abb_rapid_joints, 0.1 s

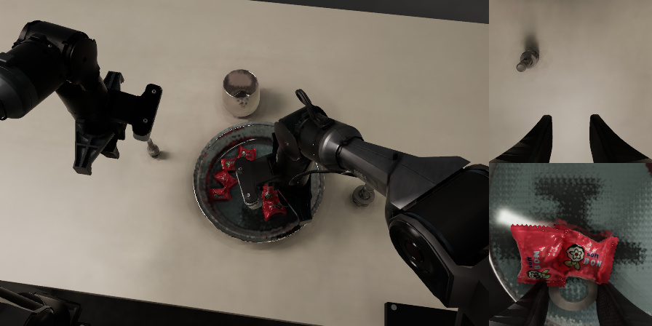R joints 41 118 -70 4 48 -74, 276 -56 14, 0 1 -100, 93 37 0, 35. L joints -6 92 -64 -2 68 80, 274 228 132, -1 0 -100, -100 4 1, 27. Camera -13 -19 741, 42 6 -91, 13 -99 0
T_ROB_R: MoveAbsJ [40.7,118.0,-70.2,3.8,48.2,-74.0], vmax, fine, tool0;
T_ROB_R: g_MoveTo 34.9;
T_ROB_L: MoveAbsJ [-6.4,92.3,-64.3,-1.5,68.4,79.9], vmax, fine, tool0;
T_ROB_L: g_MoveTo 27.4;

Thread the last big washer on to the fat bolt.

T_ROB_R: MoveAbsJ [40.3,117.8,-69.8,3.5,48.5,-74.3], vmax, fine, tool0;
T_ROB_R: g_MoveTo 28.4;
T_ROB_L: g_MoveTo 26.8;
